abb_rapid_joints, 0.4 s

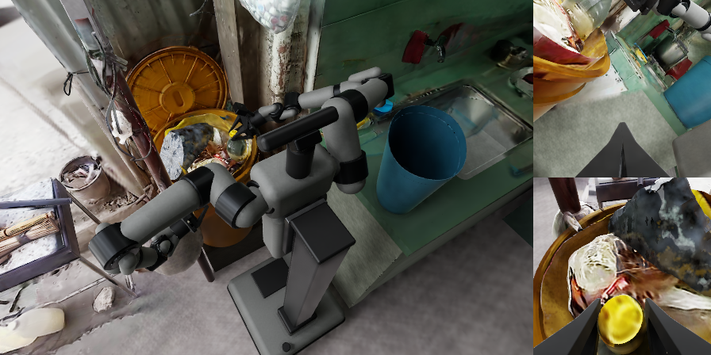R joints -55 60 -75 -115 47 1 -26, 438 -3 98, 18 86 -48, 98 -20 1, 34. L joints 1 103 -59 -118 85 -26 -73, 256 203 21, 29 -96 0, -61 -18 77, 0. Torso joints 709. Base. Camera -309 272 991, 49 -27 -83, -50 -87 -1
T_ROB_R: MoveAbsJ [-54.9,60.3,-75.1,-114.7,46.8,0.7,-25.7], vmax, fine, tool0;
T_ROB_R: g_MoveTo 34.3;
T_ROB_L: MoveAbsJ [0.7,103.2,-58.6,-118.3,85.4,-26.1,-72.9], vmax, fine, tool0;
T_ROB_L: g_MoveTo 0.0;
Set_torso [709.2];
Set_base [0.0,0.0,0.0];

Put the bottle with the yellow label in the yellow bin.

T_ROB_R: MoveAbsJ [-53.1,59.4,-75.6,-113.4,45.6,-0.3,-25.3], vmax, fine, tool0;
T_ROB_R: g_MoveTo 0.0;
